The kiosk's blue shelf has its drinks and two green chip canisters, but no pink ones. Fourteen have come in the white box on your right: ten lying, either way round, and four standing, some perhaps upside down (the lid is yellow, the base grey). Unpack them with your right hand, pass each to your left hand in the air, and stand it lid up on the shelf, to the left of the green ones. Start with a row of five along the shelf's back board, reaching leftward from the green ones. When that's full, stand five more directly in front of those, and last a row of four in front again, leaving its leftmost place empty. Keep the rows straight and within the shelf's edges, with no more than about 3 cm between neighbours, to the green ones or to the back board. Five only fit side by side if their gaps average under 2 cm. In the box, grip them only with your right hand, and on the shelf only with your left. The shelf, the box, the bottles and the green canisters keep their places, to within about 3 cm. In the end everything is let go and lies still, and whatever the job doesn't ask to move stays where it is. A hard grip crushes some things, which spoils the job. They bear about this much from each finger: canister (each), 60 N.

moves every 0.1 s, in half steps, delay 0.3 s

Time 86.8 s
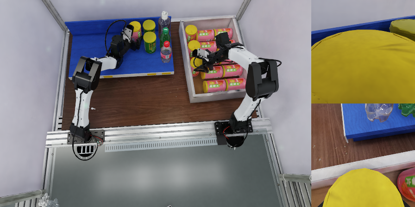C571 R553734387429570508511500599069 L471734440551518584585498448079

R503346492506500504490 L444434402
R509328460506498504490 L459386387502516506500
R515322429 L481358387505530508500
R488334413500496504490 L522374377499554516507
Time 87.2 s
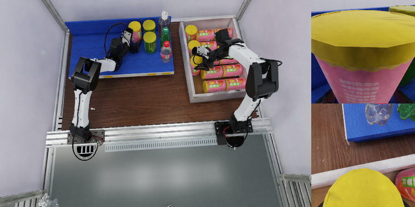C571 R552728388431572507511501599069 L468737434551523583586498448079

R456344411500494504490 L553420361486572525507
R406370432500492506490 L566466346476584531513
R379394450497492508490 L569492334470588530508
R364414469497496510490 L563480326472588524506
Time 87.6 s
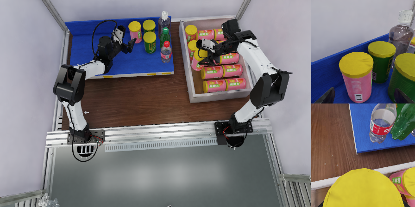C571 R552706381430571509510497599069 L465712420559517579580504440082

R359428483497498512490 L558456317479588515500
R357440487497500514490 L557438305482586507500
R352438488499502518490 L559432297482586501500
R365434485501502522490 L562442310480580499500
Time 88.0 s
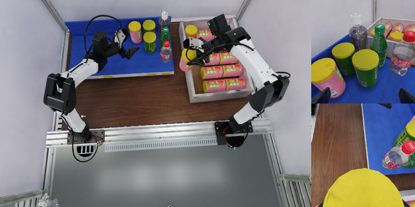C571 R532691372428570503501496600069 L472705403579531553554507416092

R373430484502504524490 L562452324480574497500
R404436490505504522490 L559480366480556499500
R428442495505506520490 L553500399480540499500
R459448507505506516490 L532506432484526501500
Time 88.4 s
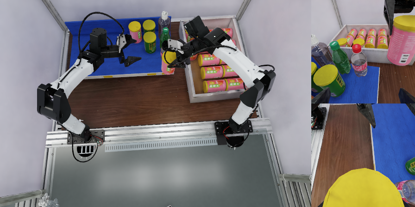C571 R510688366426568498497500600069 L480692381592532523521507403092

R479452515507506514490 L517506453486516501500
R489452517507504514490 L506508466486512501500
R491454515509502513490 L504508470486510501500
R493456514509500513490 L504510470486510501500
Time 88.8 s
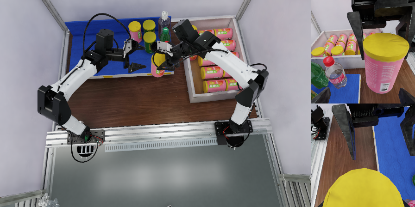C571 R500686363424565497498501600069 L487690370595531506505505400092

R493456514509500513490 L504510470486510501500
R495462512507500512490 L504508472488510501500
R495474508505500508490 L501508478490508501500
R498486502 L501504486494504502500
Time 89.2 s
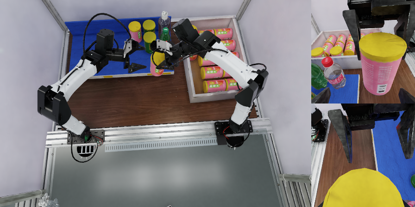C571 R499685364423564499499500600069 L487690369595531505504504400092

R500490500 L498502494
R502494498
R502496498
R502496498
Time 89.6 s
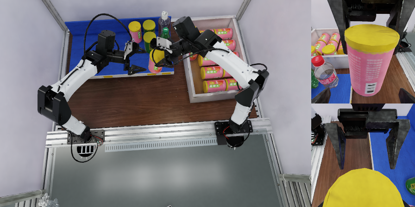C571 R498682364421561501499497600069 L488691366595532500500499400092

R502496498
hold
hold
hold
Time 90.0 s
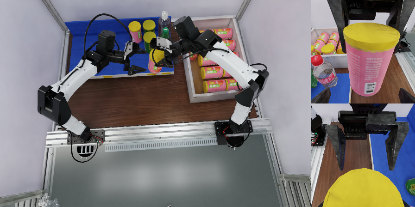C571 R498681364420561500498497600069 L488691366595533500500498400092

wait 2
L516502497504500498500
L533508492506500496500
L557516492506500494500
L570530497504498496500
L568536508500494498500
L563544520498490502500
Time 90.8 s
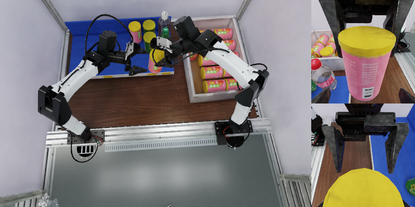C571 R498681364420560500498497600069 L490690364595531498498500400092

L541542523494490504494
L523530522496490504494
L507520522496490502489
L505516518498492502493
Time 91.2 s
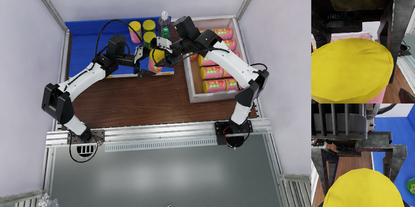C571 R498681364420561500498498600069 L499691361596529496495504400092

L505516516498492502489
L503518514496494502493
L503516512496496502482
L501518508496496502486
